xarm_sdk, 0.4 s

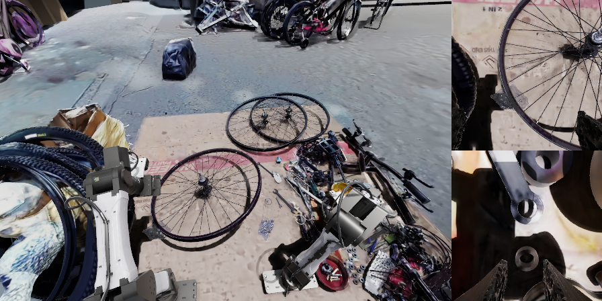R 222 -528 29, 25 1 -97, 17 -98 4, 33. L 274 275 325, 48 0 -87, 2 -100 1, 94. Camera -119 8 894, 69 -5 -72, -9 -100 -2
right.set_servo_cartesian([222.2, -527.7, 28.8, 177.7, -14.2, 10.5])
right.set_gripper_position(295)
left.set_servo_cartesian([273.6, 275.5, 325.3, 179.6, -29.0, 1.1])
left.set_gripper_position(850)

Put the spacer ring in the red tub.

right.set_servo_cartesian([223.2, -528.3, 10.8, 180.6, -13.2, 9.9])
right.set_gripper_position(292)
left.set_servo_cartesian([273.5, 275.4, 325.5, 179.7, -29.0, 1.1])
